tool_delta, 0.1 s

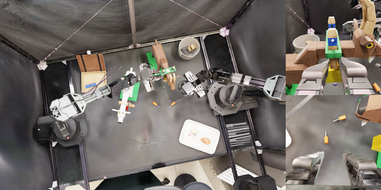R 237 1217 210, -47 84 -28, -56 -4 83, 37. L 110 1152 294, 90 34 28, 29 2 -96, 13. Camera 1346, 1 99 15, 100 -1 0

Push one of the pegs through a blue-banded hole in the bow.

R496488532504493497501 L500500500500500500487
